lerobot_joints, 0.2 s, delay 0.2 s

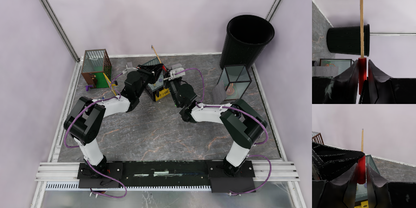R joints 44 100 49 64 24 -6, 405 -15 264, 92 33 22, 33 -94 1, 13. L joints -32 102 54 47 -5 -91, 440 9 248, 89 -45 -2, 2 0 100, 14. Camera -176 1 949, 50 4 -86, 0 -100 -4
{"right_j1.pos": 43.6, "right_j2.pos": 99.8, "right_j3.pos": 48.7, "right_j4.pos": 64.0, "right_j5.pos": 23.6, "right_j6.pos": -5.8, "right_grip.pos": 16, "left_j1.pos": -31.8, "left_j2.pos": 101.9, "left_j3.pos": 54.2, "left_j4.pos": 46.7, "left_j5.pos": -5.1, "left_j6.pos": -90.5, "left_grip.pos": 16}

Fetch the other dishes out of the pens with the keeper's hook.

{"right_j1.pos": 43.4, "right_j2.pos": 99.7, "right_j3.pos": 48.7, "right_j4.pos": 63.3, "right_j5.pos": 23.1, "right_j6.pos": -5.5, "right_grip.pos": 0, "left_j1.pos": -31.8, "left_j2.pos": 101.9, "left_j3.pos": 54.2, "left_j4.pos": 46.3, "left_j5.pos": -5.1, "left_j6.pos": -90.6, "left_grip.pos": 55}
